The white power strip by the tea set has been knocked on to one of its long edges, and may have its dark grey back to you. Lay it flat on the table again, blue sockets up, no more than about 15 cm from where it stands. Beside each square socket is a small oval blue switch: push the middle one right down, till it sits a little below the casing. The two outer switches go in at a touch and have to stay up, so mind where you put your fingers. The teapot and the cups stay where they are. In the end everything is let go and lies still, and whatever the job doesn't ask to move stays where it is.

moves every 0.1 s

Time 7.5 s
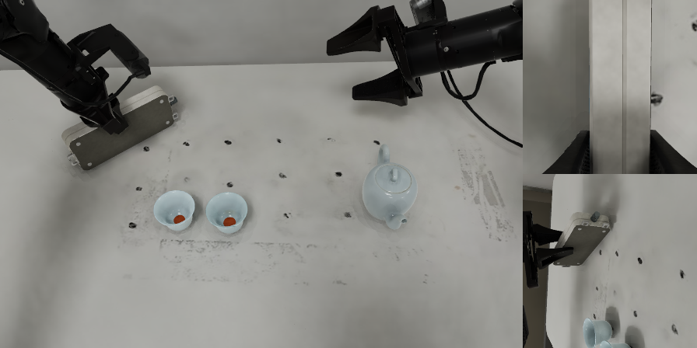C555 R519603361416550518553584512100 L435621365521595522562505422028

L495484520513482509490
L498485519517484512490
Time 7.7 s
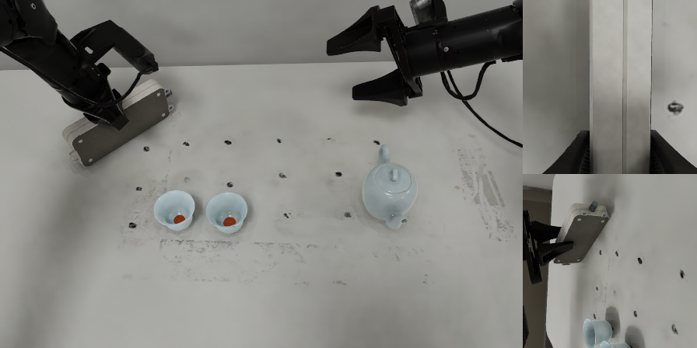C555 R519603361416550518553584512100 L434620367513595529568513428028

L501485515518486514490
L503486513518488515490
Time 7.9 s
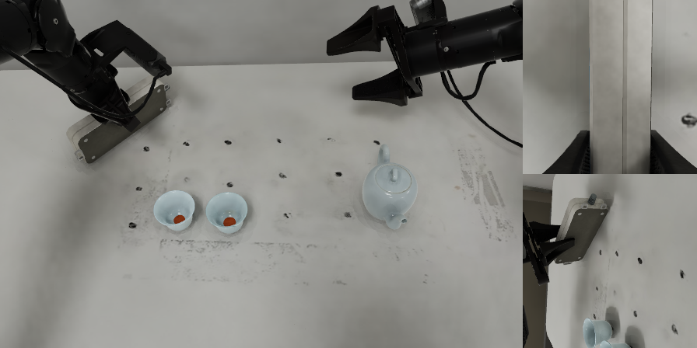C555 R519603361416550518553584512100 L434620368502593537572524435028

L503487512518489516490
L503488511518491517490
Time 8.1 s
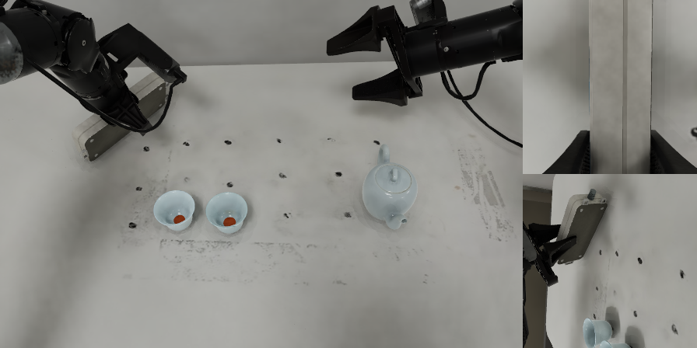C555 R519603361416550518553584512100 L435619369491589544572537441028

L503489511517492517490
L504491510517493518490
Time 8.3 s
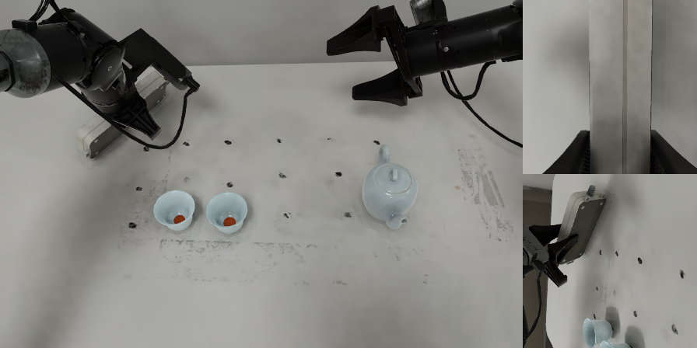C555 R519603361416550518553584512100 L436618369479584551569549447028

L505492510517493518490
L505497508515494517490
